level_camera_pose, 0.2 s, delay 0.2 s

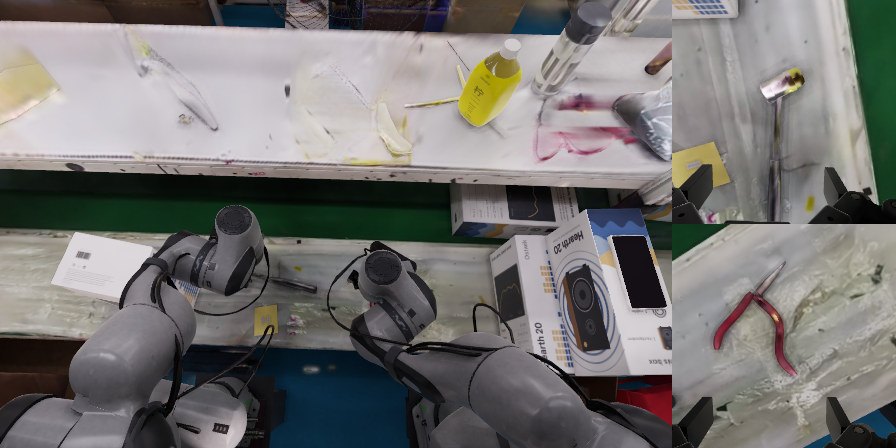R 100 1060 218, 4 100 6, 84 0 -54, 88. L -231 1058 300, -9 100 2, 24 0 97, 88. Camera 1204, 0 93 37, 100 0 0
R525765305504600506584500446088 L442765325491600502524500597088

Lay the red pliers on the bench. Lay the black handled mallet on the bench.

R525764305504600506584500446088 L442764325491600502524500597088
